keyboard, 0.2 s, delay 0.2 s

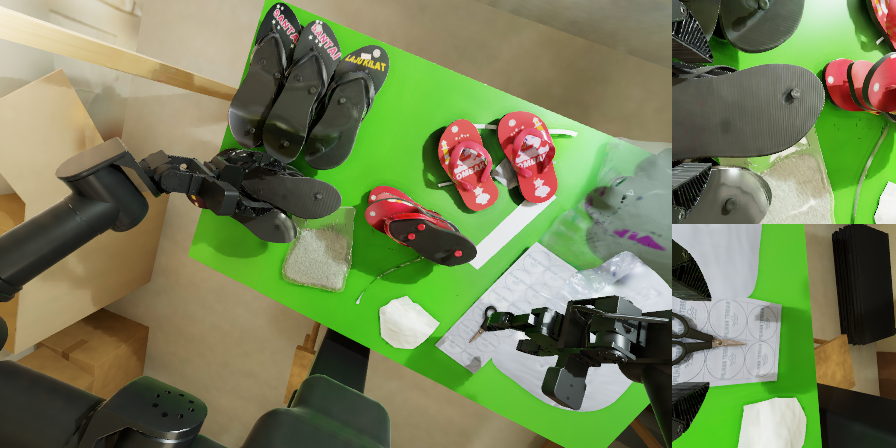R 248 693 -411, -35 74 -57, -86 -1 52, 72. L -279 694 -94, 53 82 -22, -37 0 -93, 87. Camera 781, -19 95 -24, 98 20 0

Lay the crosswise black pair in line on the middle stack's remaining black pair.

L> a1 r8 x1
